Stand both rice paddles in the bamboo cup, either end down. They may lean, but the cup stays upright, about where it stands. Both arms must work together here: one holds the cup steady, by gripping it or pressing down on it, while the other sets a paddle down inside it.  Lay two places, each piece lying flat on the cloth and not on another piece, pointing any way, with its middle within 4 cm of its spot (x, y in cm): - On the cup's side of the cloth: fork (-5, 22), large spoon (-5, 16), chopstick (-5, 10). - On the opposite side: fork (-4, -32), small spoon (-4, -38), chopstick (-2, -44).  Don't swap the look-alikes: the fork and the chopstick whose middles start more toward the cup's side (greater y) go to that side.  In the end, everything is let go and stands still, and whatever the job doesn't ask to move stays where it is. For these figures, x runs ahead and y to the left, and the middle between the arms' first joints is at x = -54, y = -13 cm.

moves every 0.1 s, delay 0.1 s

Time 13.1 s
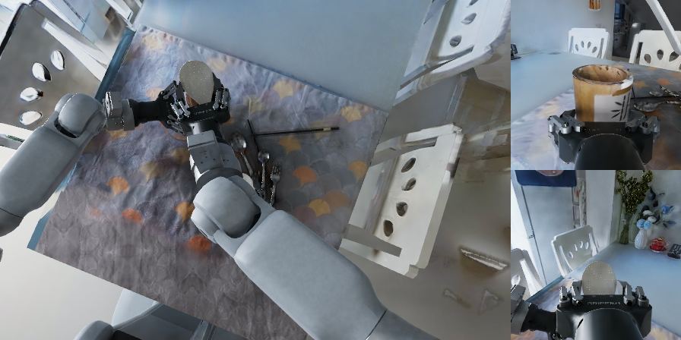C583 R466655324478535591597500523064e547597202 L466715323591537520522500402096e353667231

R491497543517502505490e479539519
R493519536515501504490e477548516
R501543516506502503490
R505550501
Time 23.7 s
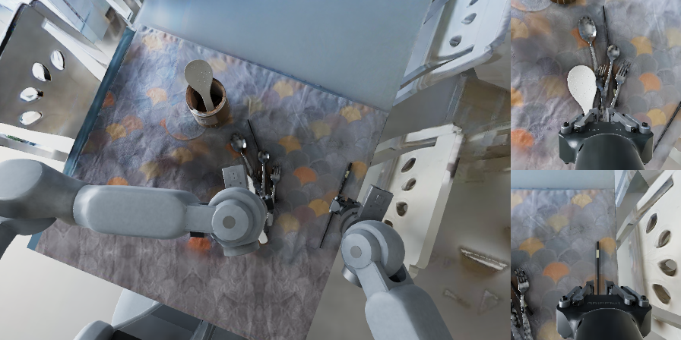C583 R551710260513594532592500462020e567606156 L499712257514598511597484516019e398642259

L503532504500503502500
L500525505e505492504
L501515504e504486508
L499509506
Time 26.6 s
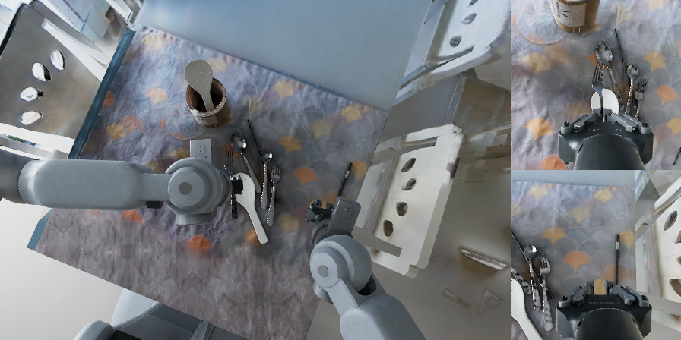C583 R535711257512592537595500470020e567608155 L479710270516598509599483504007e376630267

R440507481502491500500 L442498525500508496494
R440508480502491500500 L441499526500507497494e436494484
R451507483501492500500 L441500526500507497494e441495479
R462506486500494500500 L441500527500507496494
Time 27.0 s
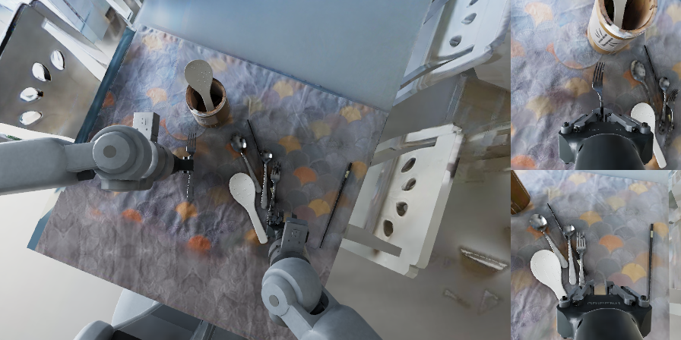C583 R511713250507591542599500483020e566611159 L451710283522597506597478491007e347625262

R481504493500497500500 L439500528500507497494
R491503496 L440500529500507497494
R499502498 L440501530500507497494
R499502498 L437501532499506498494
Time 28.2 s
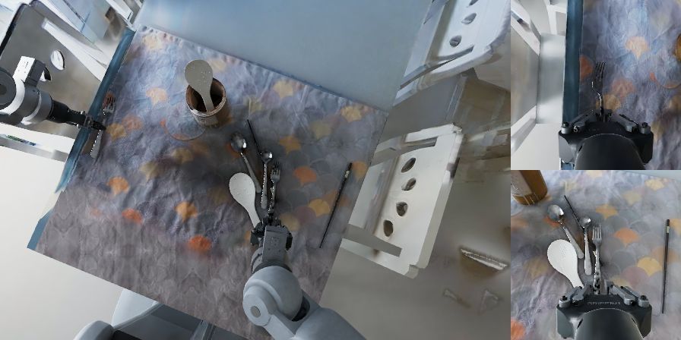C583 R506714248506591542599500485020e565613161 L394722309532595498590469469007e334584261

L500505502500500500514
L500501502500500500512e515490507
L500498503500500500509e517486507
L497499502
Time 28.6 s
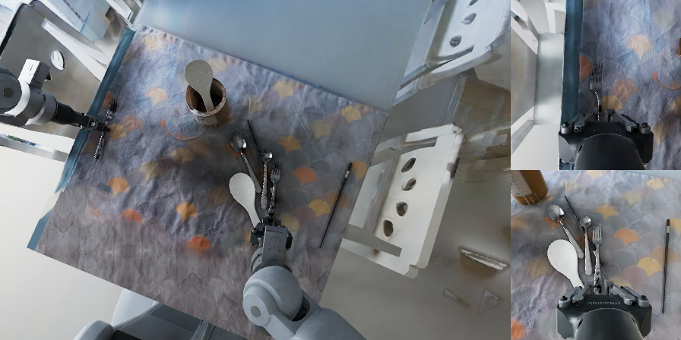C583 R506714248506591542599500486020e565613161 L395724309532595498590469469017e338583263

L498493502
L500485502
L501473501e503475496
L500467498e503469494
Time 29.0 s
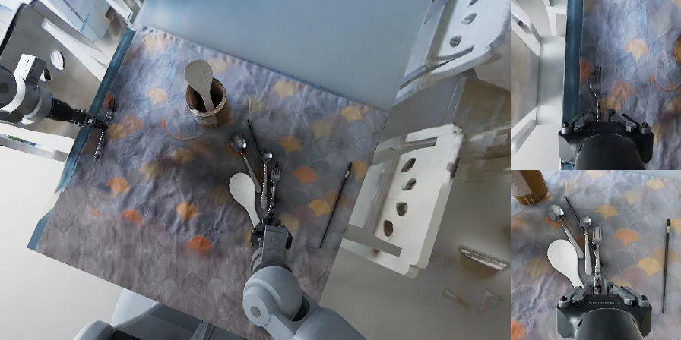C583 R506714248506591542599500486020e565613161 L394720310532595498590469469018e339579263

L500471499
L500480498
L499491498e505488499
L500497499e507492501
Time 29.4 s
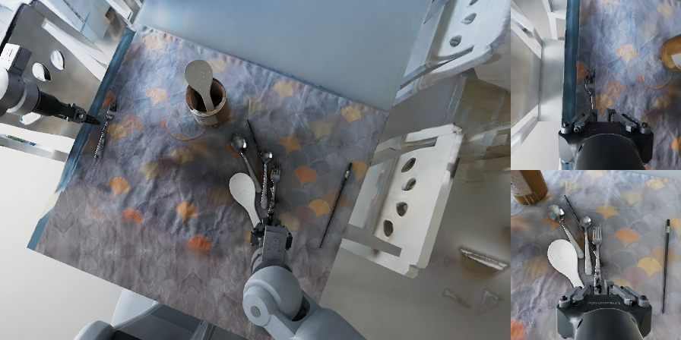C583 R506714248506591542599500486020e565613161 L395709310532595498590469469018e339570261

hold
hold
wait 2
R500513504
R499525508
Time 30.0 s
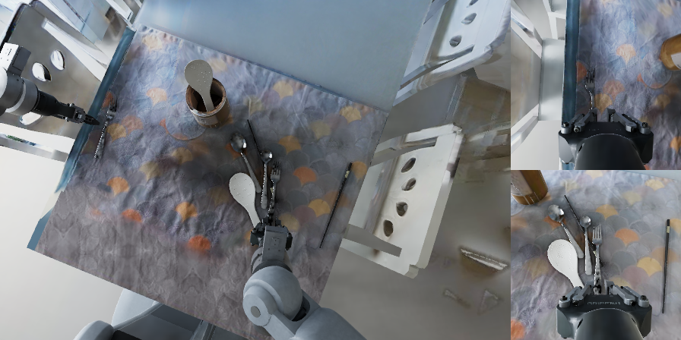C583 R506715249506590542599500486020e565614162 L394709310532595498590469469018e341569261

R500528507
R501523507
R502515506
R500509504
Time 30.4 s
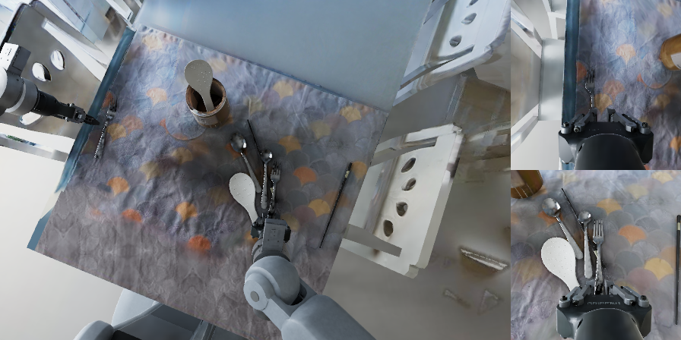C583 R506724252506591542599500486020e563617165 L395709310532595498590469469018e341569261

R500504502500500500480
R499503500500500500480
R500502499499500500488
R500502499499500500488
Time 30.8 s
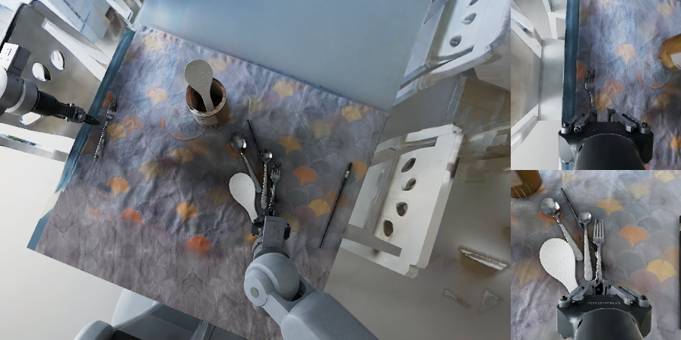C583 R506725253506590542599500486013e563618166 L395709310532595498590469469018e341569261

R500502499499500500488e500504498
R500496499e501502496
R500490498
R500475500
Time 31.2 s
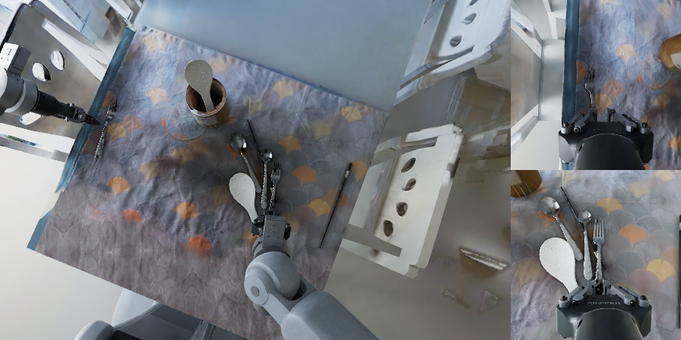C583 R506724252506591541599500486013e563618165 L395709310532595498590469469018e341569261

R500462502
R499465505
R498474504
R499487501
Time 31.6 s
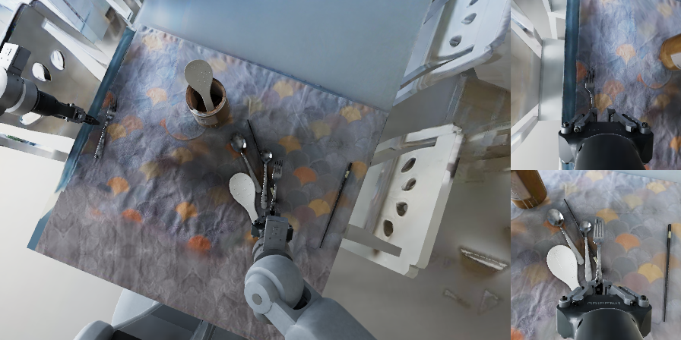C583 R506712252506591541599500486013e565614163 L395709310532595498590469469018e341569261

R500494502
hold
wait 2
R509499500501506500490 L516501496501497501500
R519499499501512500490 L532502491501493502500
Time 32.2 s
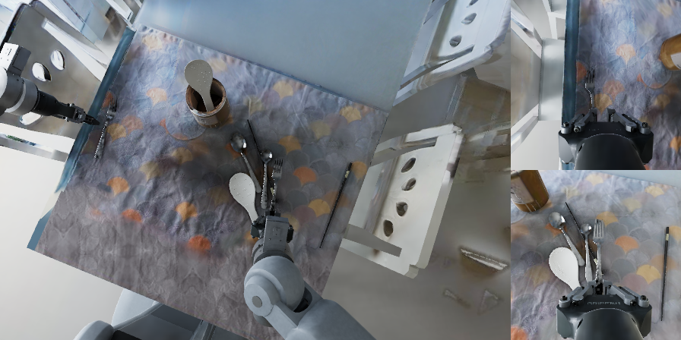C583 R507710252507591541599500484013e565613162 L395709310531595499591470470018e342569261

R525513497500516500490 L552502483501491503500
R527525497500518500490 L562503480501489505500
R517532496499511500490 L567504475500489505500
R505533497499503500490 L565504476500488504500e471574508
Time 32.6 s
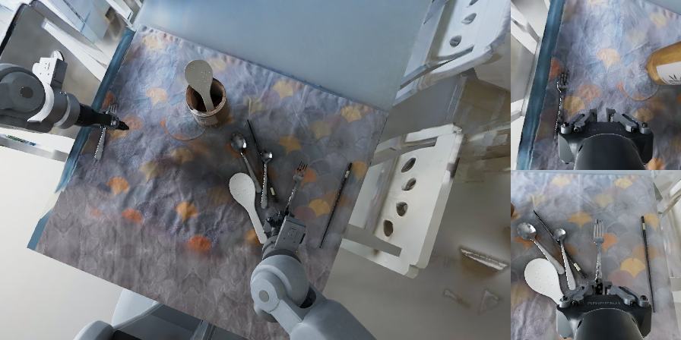C583 R516716252516590540593500464013e564616161 L416710305525597506596476485018e351569265

R500524498 L567503477500486502500e479591508
R500516497e497511499 L573500479501486503500e512582512
R500506500500500500514e498508498 L575500478501485503500e537566514
R499503499499500501508 L573501478501487502500
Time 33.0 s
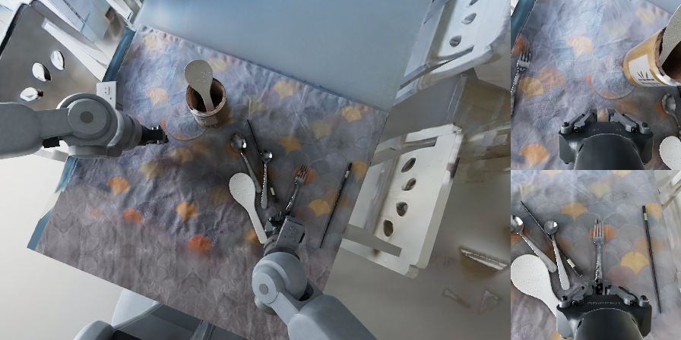C583 R517724251516591539593500462014e563620162 L442712296516598513599483503018e351598269

R500500500500500500505 L565503483501487504500
L563503484501486505500e567538504
R500493500 L564504485501486504500e569539497
R499486499 L564504485501485504500
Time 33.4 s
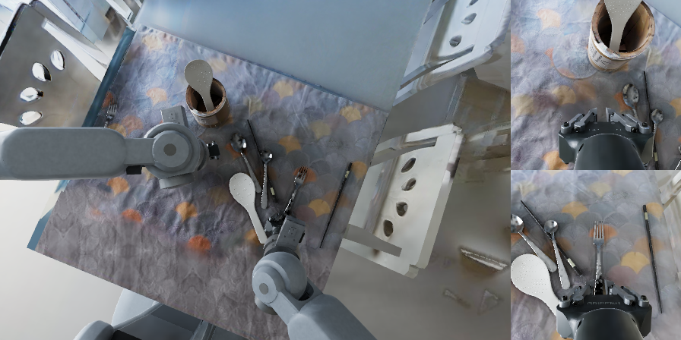C583 R517723251516591539593500462020e564619161 L474713286506598517596490524018e380614272

R500474501 L552503489501487504500
R500466501 L541502494501490503500e549524484
R500469502 L517503501500494502500e522524488
R499477502 L504504498498497500500
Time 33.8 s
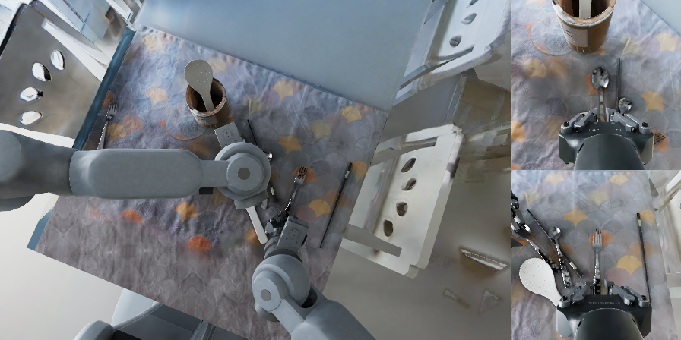C583 R517714251516591539593500462020e565617160 L491713282500598520593493536018e400622268

R499489500 L497501504
R500496501e500504498 L498500502
Re499505498 L498501501
L498501501
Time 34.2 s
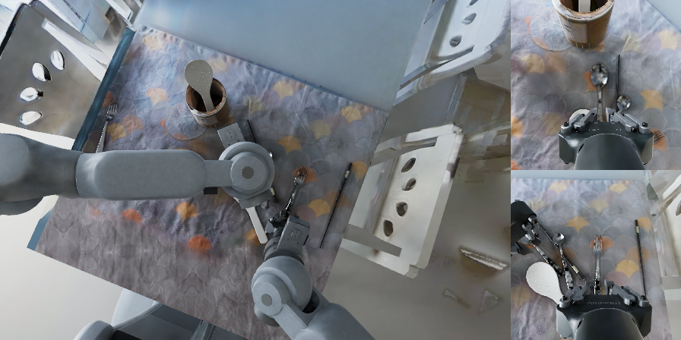C583 R517709252516590539593500463020e565615159 L491714282500598519593493537018e402624267

L498501501
L498500501
L498500501
hold
hold
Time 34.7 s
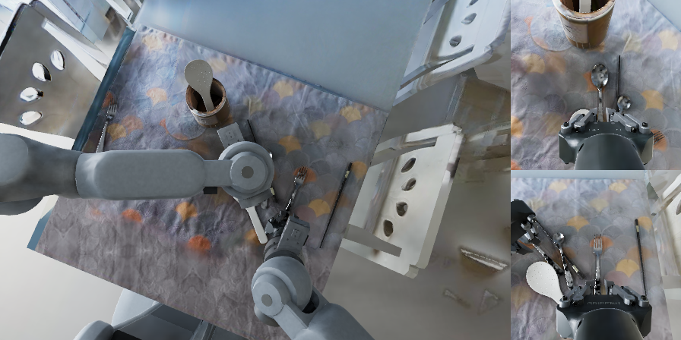C583 R517709251516591539593500463020e565616158 L491714282500598519593493537018e402625266

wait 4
L499514503
L498527506
L497529506
L499523505e502519491
L501515503e502517492
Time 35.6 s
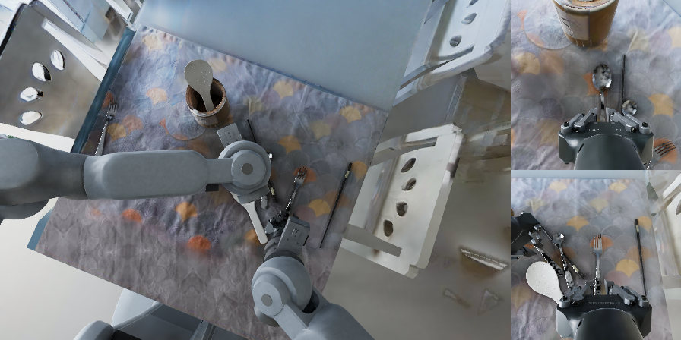C583 R517709251516591539593500462020e565616158 L490723285500598520593493537018e402629265

L500511499
L502503501500500500482
L501503500500500500482
L500502499500501500491
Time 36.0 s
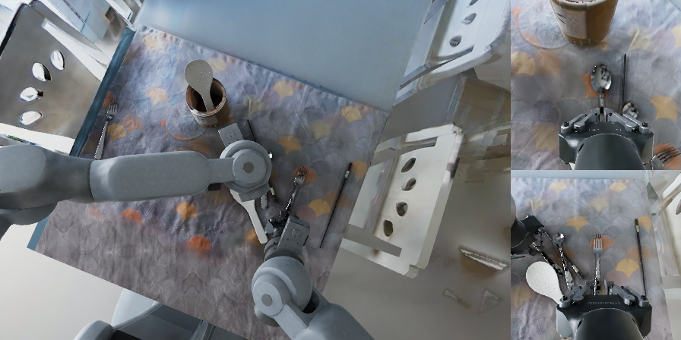C583 R517709251516591539593500462020e565616158 L490725285500598519592493538008e402632263

L500502499500501500494
L500502499500501500494
L500502499500500500494
L502496499
L503490500
L506475501
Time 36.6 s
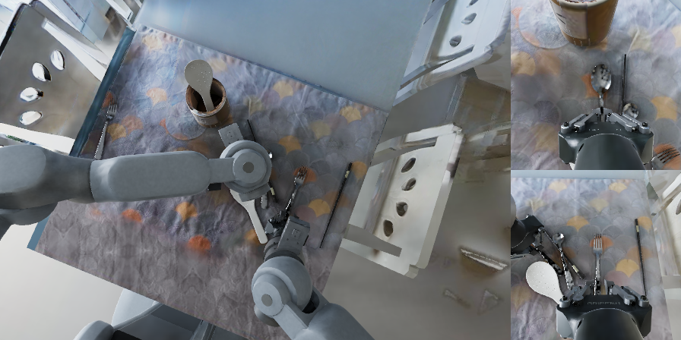C583 R517709251516591539593500462020e565616158 L490725285499598519592493538007e402631263

L509463501
L509466501
L506476500
L503489499
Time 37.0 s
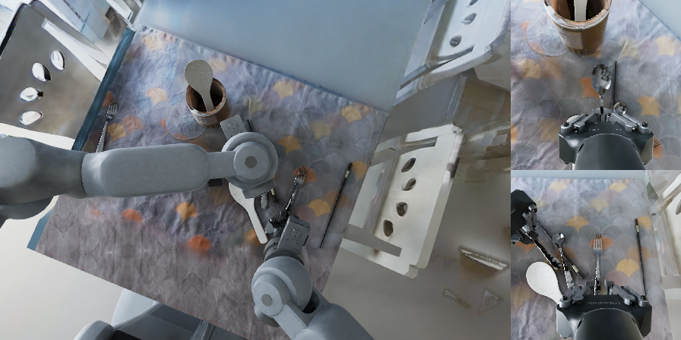C583 R517709251516591539593500462020e565616158 L492712286499598519592493538007e403626265

L502495499
hold
hold
hold
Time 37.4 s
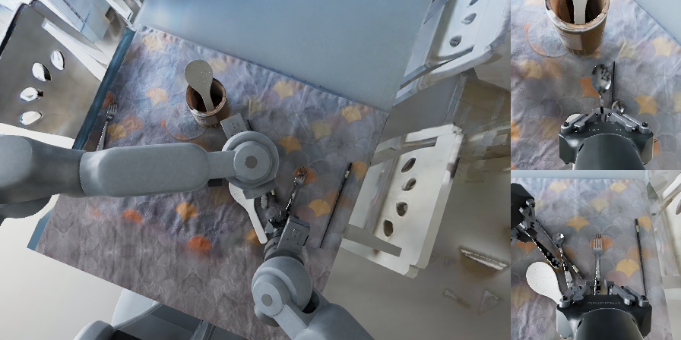C583 R517709251516591539593500462020e565616158 L493711286500598519592493538007e400626266

hold
L488500493500504500494
L475500487500508500494
R484505509500491500500 L457500481500513499494
R469509517500482500500 L448500475500517499494
R461512520499479501500 L443500485500518499494
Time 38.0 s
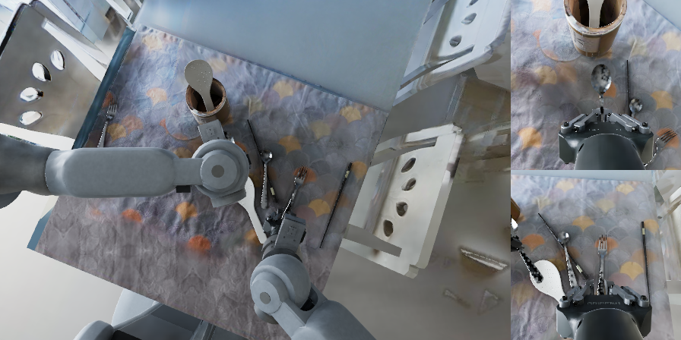C583 R511711255511591541597500475020e564617162 L475711281503598519597493524007e384625268

R463511520500479500500 L445499493500518498494
R479506513500488500500 L443498508500516498494
R493503503 L444500514499515499494
L445500520500514499494
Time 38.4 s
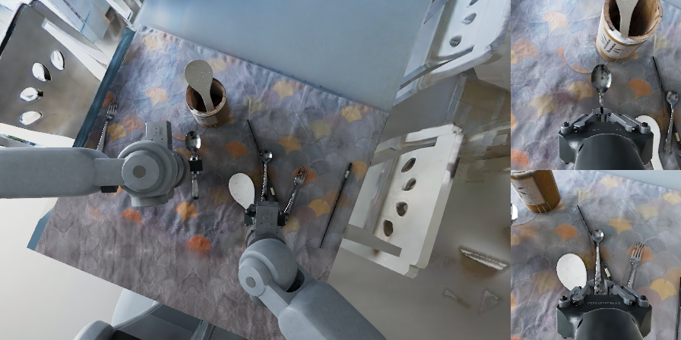C583 R502714260503591542600500493020e562618169 L451711284509598517600491500007e356621267

L446499523500514499494e445491481
Re501491506 L445499525500513499494e449492478
Re501490506 L446499525500513499494
L445500525500513499494
